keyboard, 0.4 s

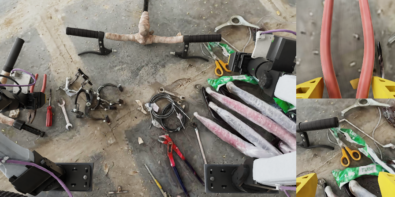R 323 703 320, -3 77 64, 100 8 -4, 67. L -445 881 235, 7 93 37, 100 -4 -8, 52. Camera 921, 0 97 25, 100 0 0

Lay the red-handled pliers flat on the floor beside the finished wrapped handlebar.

L> a1 f23 w2 x41
